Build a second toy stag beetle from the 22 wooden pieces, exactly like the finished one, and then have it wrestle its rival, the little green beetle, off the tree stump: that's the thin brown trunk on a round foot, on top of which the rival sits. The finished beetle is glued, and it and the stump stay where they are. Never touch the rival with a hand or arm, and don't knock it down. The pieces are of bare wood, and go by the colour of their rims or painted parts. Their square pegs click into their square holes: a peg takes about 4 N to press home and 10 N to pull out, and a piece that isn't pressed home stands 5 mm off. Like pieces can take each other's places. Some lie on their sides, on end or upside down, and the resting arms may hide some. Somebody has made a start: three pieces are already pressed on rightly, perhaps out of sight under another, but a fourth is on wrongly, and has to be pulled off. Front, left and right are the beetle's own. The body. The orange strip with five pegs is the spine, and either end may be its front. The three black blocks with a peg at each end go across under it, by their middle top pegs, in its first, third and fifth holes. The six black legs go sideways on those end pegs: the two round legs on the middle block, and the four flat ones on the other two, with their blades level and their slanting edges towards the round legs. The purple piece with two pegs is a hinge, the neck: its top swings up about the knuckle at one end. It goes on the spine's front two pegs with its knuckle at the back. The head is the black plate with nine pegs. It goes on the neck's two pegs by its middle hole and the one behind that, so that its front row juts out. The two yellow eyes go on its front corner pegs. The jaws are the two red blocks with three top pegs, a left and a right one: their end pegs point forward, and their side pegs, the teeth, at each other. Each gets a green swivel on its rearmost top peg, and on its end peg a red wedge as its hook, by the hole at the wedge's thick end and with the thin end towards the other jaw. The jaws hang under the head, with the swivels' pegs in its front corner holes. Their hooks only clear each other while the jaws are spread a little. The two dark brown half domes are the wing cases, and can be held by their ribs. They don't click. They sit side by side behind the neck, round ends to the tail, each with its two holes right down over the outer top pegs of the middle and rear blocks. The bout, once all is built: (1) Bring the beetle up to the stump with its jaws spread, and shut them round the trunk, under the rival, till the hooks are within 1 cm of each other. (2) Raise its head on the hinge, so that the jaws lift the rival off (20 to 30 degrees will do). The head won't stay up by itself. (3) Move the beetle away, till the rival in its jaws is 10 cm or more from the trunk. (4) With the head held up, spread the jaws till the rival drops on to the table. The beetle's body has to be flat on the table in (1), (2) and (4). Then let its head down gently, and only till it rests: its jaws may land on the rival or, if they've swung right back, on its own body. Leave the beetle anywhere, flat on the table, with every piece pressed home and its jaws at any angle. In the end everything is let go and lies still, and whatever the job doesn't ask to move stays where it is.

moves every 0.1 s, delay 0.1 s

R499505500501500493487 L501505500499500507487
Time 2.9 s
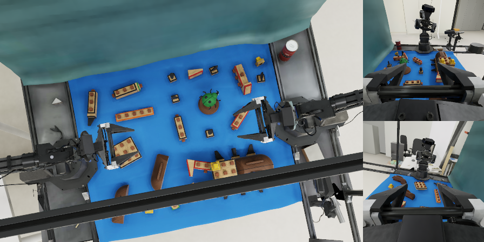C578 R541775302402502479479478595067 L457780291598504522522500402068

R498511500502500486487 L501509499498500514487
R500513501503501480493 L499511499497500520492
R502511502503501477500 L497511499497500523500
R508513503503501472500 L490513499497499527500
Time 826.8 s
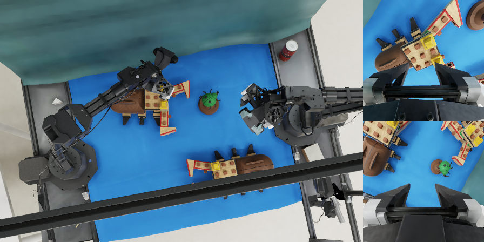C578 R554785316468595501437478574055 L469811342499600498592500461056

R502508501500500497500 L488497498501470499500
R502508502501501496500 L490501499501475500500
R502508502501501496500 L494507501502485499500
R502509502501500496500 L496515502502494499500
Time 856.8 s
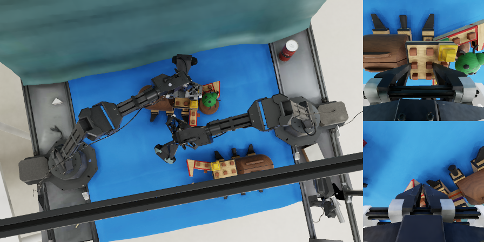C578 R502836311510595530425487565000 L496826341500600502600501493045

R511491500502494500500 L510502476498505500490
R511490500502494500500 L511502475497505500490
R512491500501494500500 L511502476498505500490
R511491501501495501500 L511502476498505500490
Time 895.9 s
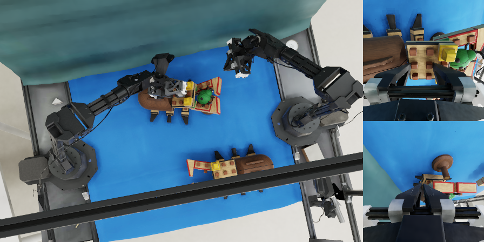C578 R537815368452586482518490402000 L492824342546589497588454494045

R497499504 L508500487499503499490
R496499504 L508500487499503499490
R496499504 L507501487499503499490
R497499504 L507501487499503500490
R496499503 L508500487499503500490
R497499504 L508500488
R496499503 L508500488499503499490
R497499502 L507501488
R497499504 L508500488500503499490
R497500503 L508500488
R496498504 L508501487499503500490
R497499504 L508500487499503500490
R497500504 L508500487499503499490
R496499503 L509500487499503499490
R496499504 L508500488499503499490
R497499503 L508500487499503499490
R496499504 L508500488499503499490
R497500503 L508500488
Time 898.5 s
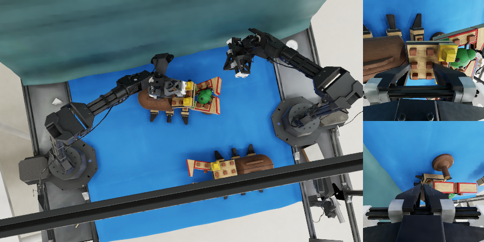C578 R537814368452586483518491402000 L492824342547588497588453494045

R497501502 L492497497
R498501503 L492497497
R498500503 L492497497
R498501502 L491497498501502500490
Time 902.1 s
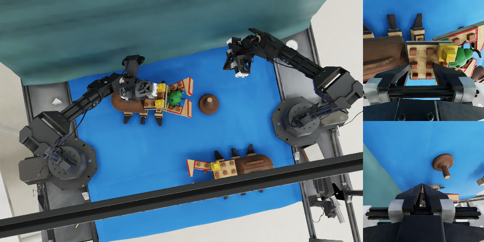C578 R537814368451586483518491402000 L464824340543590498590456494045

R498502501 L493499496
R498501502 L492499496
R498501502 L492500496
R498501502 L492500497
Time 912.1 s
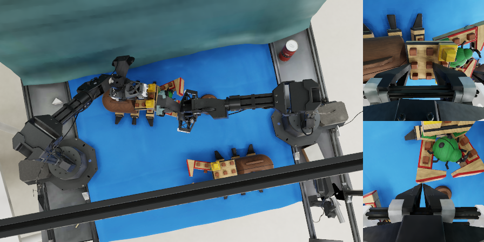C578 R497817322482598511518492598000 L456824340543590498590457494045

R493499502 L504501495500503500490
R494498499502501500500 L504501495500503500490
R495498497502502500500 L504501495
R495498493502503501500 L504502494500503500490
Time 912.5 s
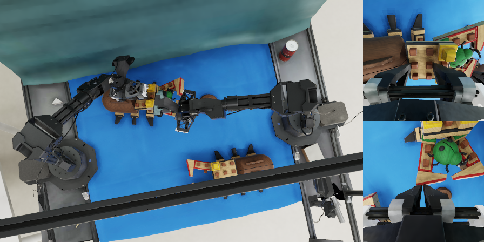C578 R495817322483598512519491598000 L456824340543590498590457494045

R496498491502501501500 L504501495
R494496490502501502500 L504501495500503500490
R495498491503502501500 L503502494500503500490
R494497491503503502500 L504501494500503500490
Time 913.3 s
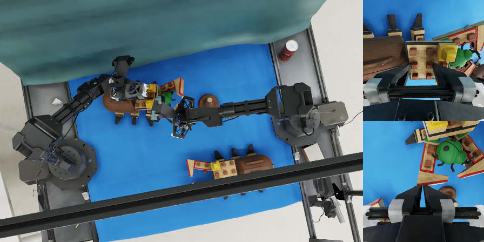C578 R493818318484597517527487595000 L456824340543590498590457494045

R493497492503503501500 L504501494500503500490
R493498492503503501500 L504500495500503500490
R493498492503503502500 L504500496501503500490
R493498493503503502500 L504500495500503500490
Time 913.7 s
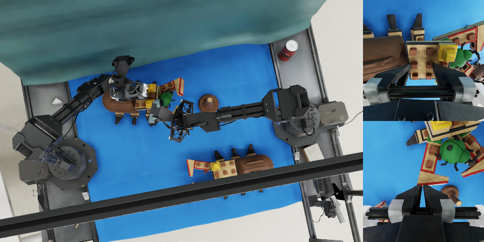C578 R492819315485597520532485594000 L456824340543590498590457494045

R493498493502503502500 L504501494500503500490
R492498493503503501500 L504501494500503500490
R492498492503503501500 L504501495
R492496493503502502500 L504501495
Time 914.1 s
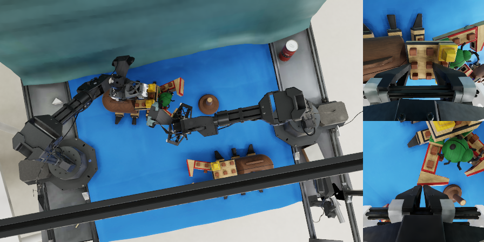C578 R490820313486596523536483592000 L456824340543590498590457494045

R493497494503502502500 L504501495
R492497494503503502500 L504501495
R493498494503503501500 L504501495
R492497494503503501500 L504501495
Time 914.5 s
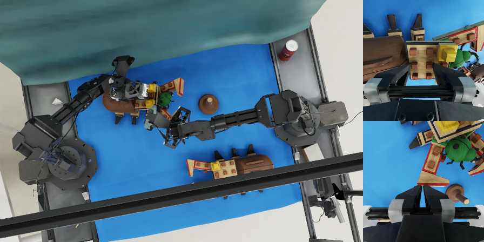C578 R489821311487596526540481590000 L456824340543590498590457494045

R492497494503503502500 L504501495500503500490
R492498494503503502500 L505500495500503500490
R492497494503503502500 L504500495
R491496495503503502500 L504501495500503500490
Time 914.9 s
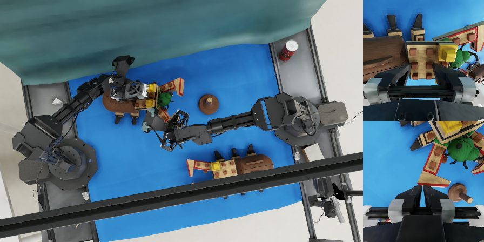C578 R487822309488595529544479587000 L456824340543590498590457494045

R492498494503503501500 L504500495501503500490
R492498495503503501500 L504501495500503500490
R491497495503503502500 L503500495
R492496495503503502500 L504501494
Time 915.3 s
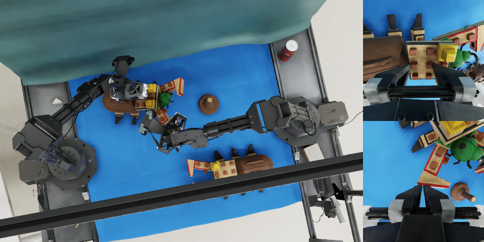C578 R484823308490594531548477585000 L456824340543590498590457494045

R494497495 L504501495
R496495497 L505500495500503500490
R497494498 L504501495500503500490
R498494499 L504501495500503500490
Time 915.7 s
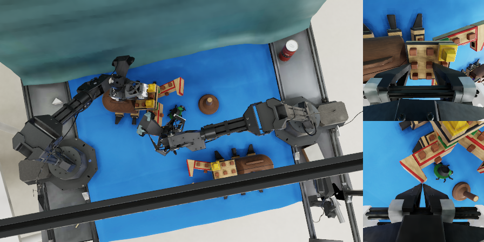C578 R483824307491594533550476583000 L456824340543590498590457494045

R498494498 L504501494500503500490
R497493499 L504501494500503500490
R498494498 L504501495500503500490
R498493499 L504501495500503500490
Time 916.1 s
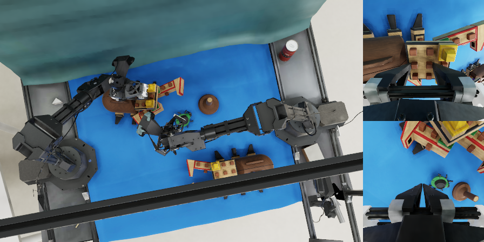C578 R483824307491594533550476583000 L456824340543590498590457494045

R498492498 L504500495500503500490
R498494498 L504500496
R499494498 L504501495500503500490
R498494499 L505500494500503500490
R498493498 L504500495500503500490
R497492499 L504501495
R499494498 L504501494
R498493498 L504500495
R498494498 L504501495
R498493499 L504501495
R498494498 L504501495
R499494499 L504500495500503500490
R498494498 L504501494500503500490
R498493498 L504501494500503500490
R499494499 L504501495500503500490
R498494499 L504501495500503500490
R499494499 L504500495500503500490
R502486493 L504501494
R505478488 L504501495500503500490
R512465485499499503500 L504501495500503500490
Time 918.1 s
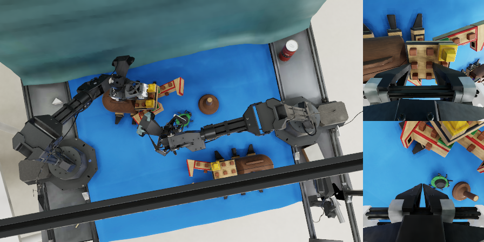C578 R484824306492594533550475583000 L456824339543590498590457494045

R518454482498499505500 L504501494500503500490
R531441488495500507500 L505500498499503500490
R542439494492500507500 L506502501498503500490
R553439498490500507500 L505503499498503499490
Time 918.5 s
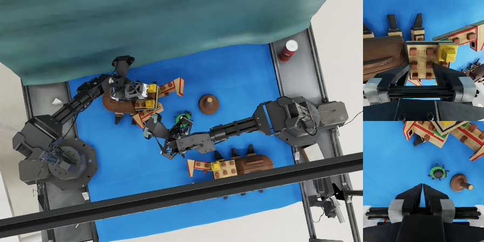C578 R491812301489595529551480584000 L456824339543590497590457494045

R560443501489500507500 L505503498
R566452503489500507500 L505502498500502498490
R569458506489500508500 L506500498
R571469506489500507500 L505500498500501497490
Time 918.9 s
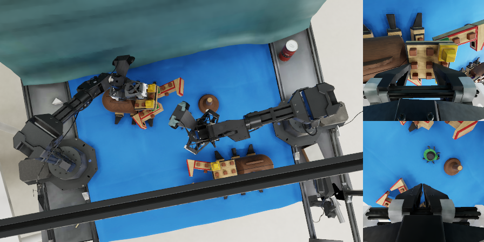C578 R512794301482597516552496585000 L456824339544590496590456494045

R572477507490500507500 L505499499501501497490
R568488505491500505500 L506499499501501497490
R563495504491499505500 L505499498501501497490
R554503503492499504500 L506499498500502497490
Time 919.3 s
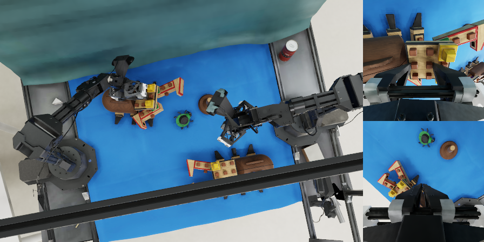C578 R536785303474597503552511585000 L455824339545589496589455494045

R546507503493499503500 L505499498
R537510502495499502500 L506498499
R530511502496500502500 L506499498
R517510501 L506499499
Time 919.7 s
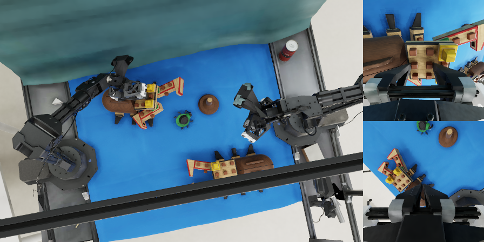C578 R552785303469595494551522583000 L455824339546589495588454494045

R507508501 L506498498
R501507501 L506499498
R499507501 L506498498
R499506500 L505499498
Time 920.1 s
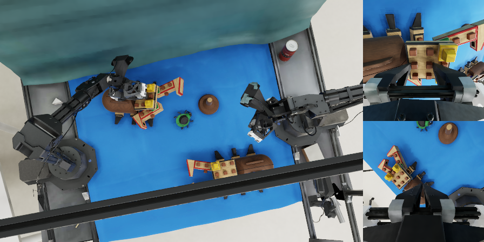C578 R555785303467594492550524583000 L455824339546589495588454494045

R499506501 L506499498
R498506501 L506498498
R499507501 L506499499
R499506501 L505499499
R499507501 L506499498
R499507501 L506499499
R499506501 L506499498
R499506501 L506498499
R499506501 L505499499
R499506500 L505499499
R499507501 L506498498
R499506501 L506499498
R499506501 L505499499
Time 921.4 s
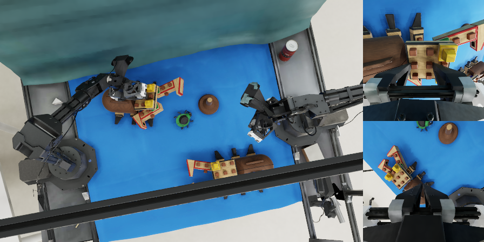C578 R555786303467594492550525583000 L455824339546588495588453494045

R499506502 L505499498
R499506501 L504499499
R499506500 L504499499
R498507501 L504499499
R499507501 L504499500
R499507501 L503499499
R499506501 L504499499
R499506500 L504499501501500500490
R499507501 L505499502502501501490
R499507501 L505502501501501503490
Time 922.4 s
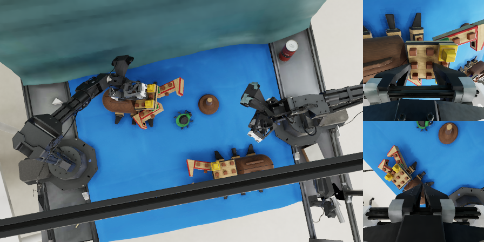C578 R555786304467594492550525583000 L456824339547588495588453493045

R499506501 L504505501500500504490
R498506501 L503505501500500505490
R499506500 L503506501500501505490
R499507501 L502506501500501505490
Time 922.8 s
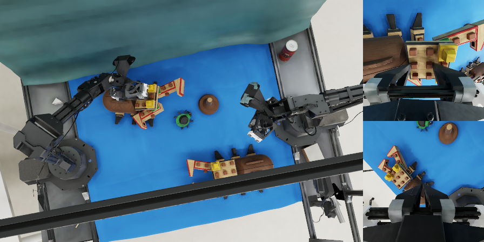C578 R555786304467594492551525583000 L456824339543590496590456493045

R499507501 L502506501500500505490
R499506501 L503505501501501505490
R499506501 L502506501500501505490
R498507501 L502506501500501504490
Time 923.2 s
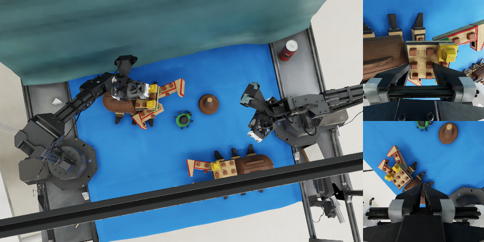C578 R555786304467594492551525583000 L456824339539592496592460493045

R499506501 L502506501500500504490
R499506501 L501507501500500504490
R499507501 L502505502501501504490
R499507501 L501505502501501504490
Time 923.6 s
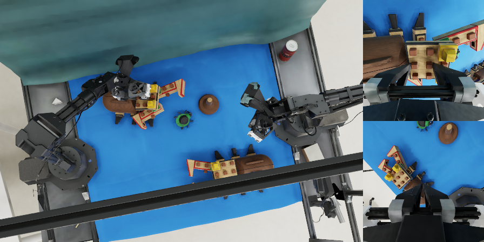C578 R555786304467594492551525583000 L457824339536593496593463493045

R499506501 L502505502501500503490
R499506501 L502506501500500503490
R499507501 L502506501500500504490
R499506501 L502506501501501504490
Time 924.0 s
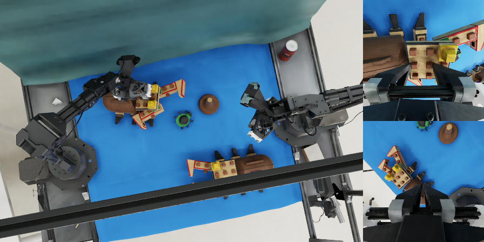C578 R555786304467594492551525583000 L457824339534594496594466493045

R499507501 L502506502500501504490
R499506501 L502505501500500504490
R499507500 L502506502500500504490
R499506501 L501506501501500504490
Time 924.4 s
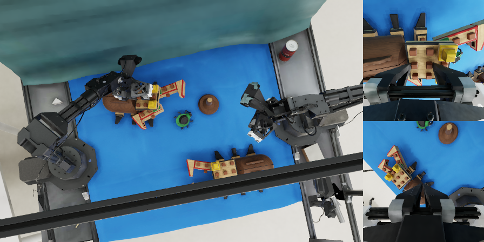C578 R555786303467594492551525583000 L457824339531595496595469493045

R499506501 L502505502501501503490
R499506501 L501505502
R499506501 L502505502
R499506501 L502505501
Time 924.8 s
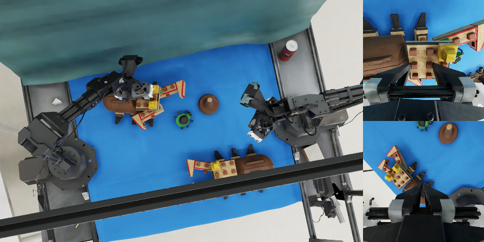C578 R555785304467594492551525583000 L457824339529596496595470493046

R499507501 L502505502
R499507501 L501506501
R499506501 L501505502
R500507501 L501505502
R499507501 L502505502
R499507501 L501505502
R499507501 L501505501
R499506501 L502505502
R500507501 L501505502
R499507501 L502505502
R499507501 L501505501
R499507500 L501505501
R499507501 L501505502
R499506501 L501506502
R499507501 L501506502
R499507501 L502505501
R499506501 L502505501
R499506501 L501505502
R499506501 L501505502
R499506501 L501505502
R499506501 L501506502
R499507500 L501505501
R499507501 L501502501
R499506501 L500501500
R499506501
R499507501
R499506501 L500501499500501502514
R499506501 L501501499500501501509
R499507501 L500501500500500501507
R499506501
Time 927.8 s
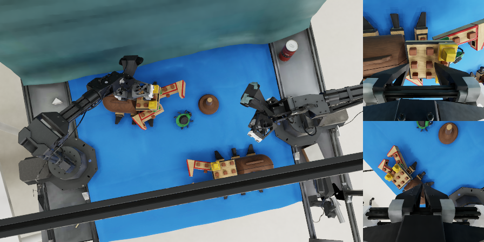C578 R555785304467594492551525583000 L457824339529596496595471492055

R499506501
R499507501
R498506501
R499506501
R499507501
R499506501
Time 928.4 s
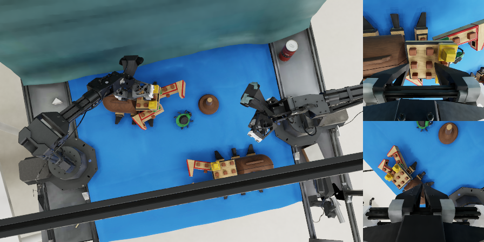C578 R555785304467594492551525583000 L457824339528596496596472493055

R499506501 L498492500
R499508501 L495483500
R499507501 L490468500502501500500
R499507501 L485457499503501499500
R500507501 L475450493508503501500
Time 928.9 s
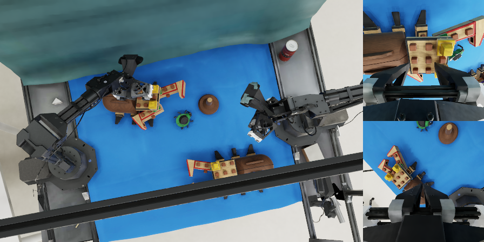C578 R555785304467594492551525583000 L456819338527596495596473491055

R499507501 L466447488512505502500
R499507501 L459448480514506504500
R499507501 L454453475515505505500
R499506501 L454462476515504506500
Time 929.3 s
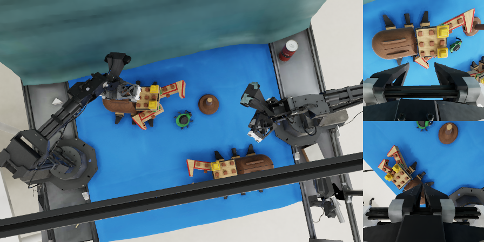C578 R555785304467594492551525583000 L445801334524597507596477482055

R499506500 L457469477514504505500
R499507501 L462477479511503505500
R499507501 L466482482510502505500
R499507501 L471489485508502505500
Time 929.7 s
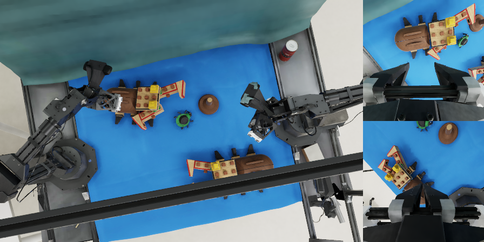C578 R555785304467594492551525583000 L431789326520595523596486475055

R499507501 L476492488506501504500
R500507501 L485498492503501503500
R499507501 L493503496
R499506500 L497505499
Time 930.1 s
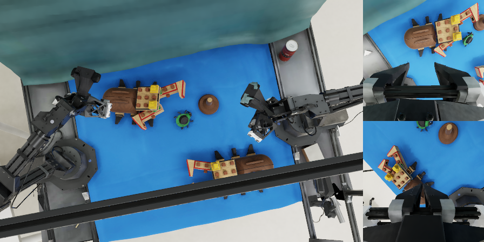C578 R555785304467594492551525583000 L424784323518594530596490474055

R499505501 L498506500
R499506501 L498507500
R499506501 L499506500
R499506501 L499506500
R499506501 L499506500
R499507501501499497500 L498505500
R500507501 L498505500
R499506501 L498506500
R498505501 L499505500
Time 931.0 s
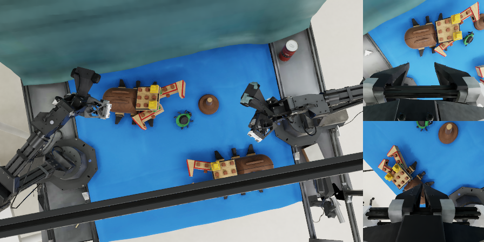C578 R555786304467594492551525583000 L424785322518594530596490473055

R498507501 L498505500
R498506501 L499505500
R499506501 L499506500
R498506500 L499505501
R498506500 L499505501
R498506501 L498505501
R498506500 L499505500
R498506501 L499506500
R499506500 L499505501
R498506501 L499505501
R499506501 L499506501
R499506501 L499505500
R499506500 L499505500
R498506500501499498540 L499506500
R498506501501500498540 L499506501
R498507501502499498540 L499505501
R498507501502499498524 L499505500
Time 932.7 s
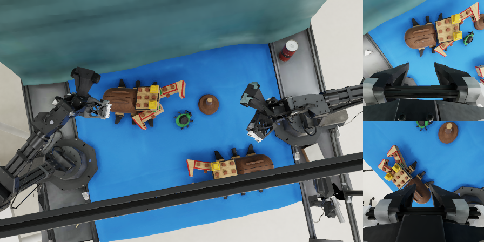C578 R555786304468594492551525583036 L424785322518594530596490473055

R498506501501499498511 L499505500
R498506501 L499506500
R498506500 L499505501
R498506501 L499504500
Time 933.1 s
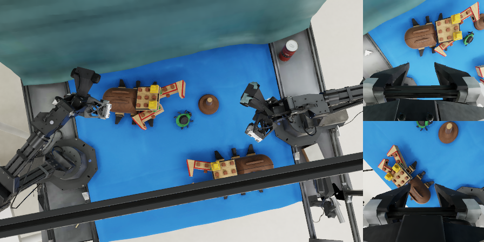C578 R555786304468594492551525582053 L424785322518594530596490473055

R498505501 L499505500
R499506501 L499505501
R498506501 L499506501
R499506501 L499505501
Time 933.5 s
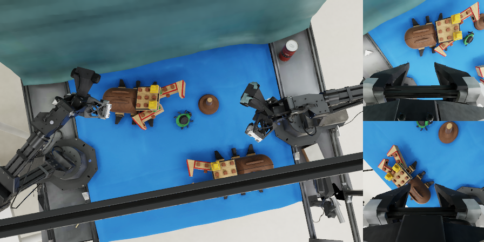C578 R555786304468594492551525582053 L424785322518594530596490473055

R499506500 L499505501
R499506501 L499505500
R498506501 L499505501
R498506501 L499506500
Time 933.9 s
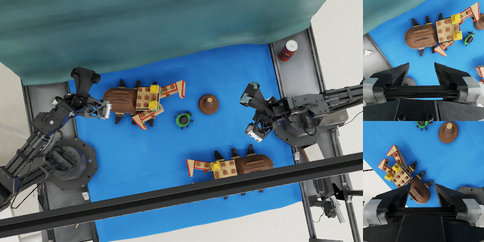C578 R555786303468594492551525582053 L424785322518594530596490473055

R498506501 L499505501
R499507501 L499506500
R498506501 L499506500
R498506502 L499505500
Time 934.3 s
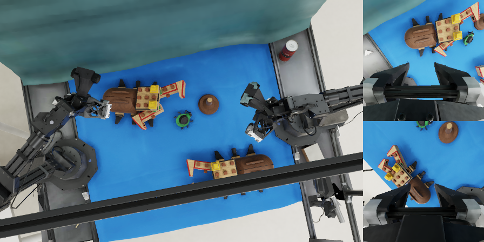C578 R555786303468594492551525582053 L424785322518594530596490473055

R498506501 L499506501
R498506501 L499505501
R499507501 L499505501
R498506501 L499505501
R499507501 L500505500
R499507501 L499506500
R498506501 L499505501
R498506501 L499504500
R499506501 L500504501
R498506501 L500504500
R498506501 L499504500
R498506501 L499505501
R499507501 L500504500
R499506500 L500504501
R498506500 L499504501
R499506501 L499504501
R498506500 L500504501
R498506501 L499504501
R498505501 L500504501
R498506501 L500504501
R498506501 L500505501
R499506501 L500503500
R499506501 L500504501
R498506501 L499503501
done
